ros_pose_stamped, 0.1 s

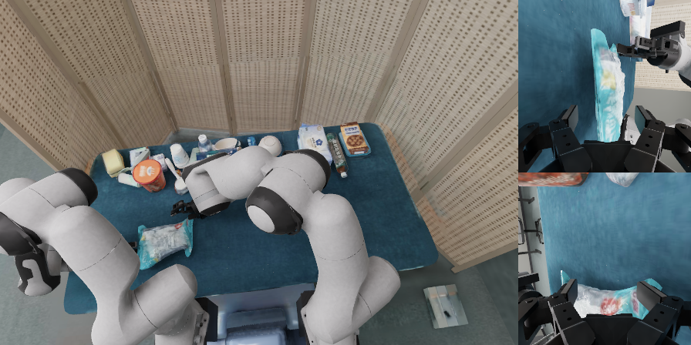R 364 279 51, -5 76 -64, 4 -64 -77, 70. L 236 441 60, 21 -93 -30, 7 -29 95, 66. Camera -87 -34 1098, 52 0 -86, -4 -100 -2
right_pose: {position: {x: 0.3644, y: 0.2792, z: 0.0509}, orientation: {x: -0.906, y: -0.028, z: 0.013, w: 0.423}}
right_gripper: {position: 0.0699}
left_pose: {position: {x: 0.2361, y: 0.4415, z: 0.0604}, orientation: {x: 0.802, y: 0.091, z: 0.062, w: 0.587}}
left_gripper: {position: 0.0658}

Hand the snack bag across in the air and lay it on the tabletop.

right_pose: {position: {x: 0.3646, y: 0.2792, z: 0.0501}, orientation: {x: -0.906, y: -0.027, z: 0.013, w: 0.422}}
right_gripper: {position: 0.0700}
left_pose: {position: {x: 0.2437, y: 0.4126, z: 0.0616}, orientation: {x: 0.797, y: 0.090, z: 0.061, w: 0.594}}
left_gripper: {position: 0.0644}
